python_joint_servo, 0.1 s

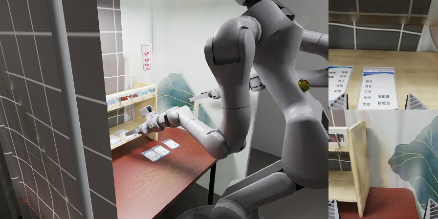R joints -128 4 8 -162 5 -17 6, 329 -267 312, 92 -2 -40, -3 -100 -1, 119. L joints 62 0 27 -109 -8 34 26, 568 20 141, 87 -8 -49, -9 -100 1, 78. Camera -203 809 668, 54 -77 -34, -82 -58 0
right.servo_j([-2.239, 0.066, 0.139, -2.833, 0.091, -0.301, 0.096])
right.gripper.move(0.119)
left.servo_j([1.089, 0.006, 0.465, -1.894, -0.137, 0.600, 0.452])
left.gripper.move(0.078)

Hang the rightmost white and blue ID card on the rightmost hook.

left.servo_j([1.169, 0.034, 0.475, -1.997, -0.125, 0.625, 0.469])
left.gripper.move(0.079)
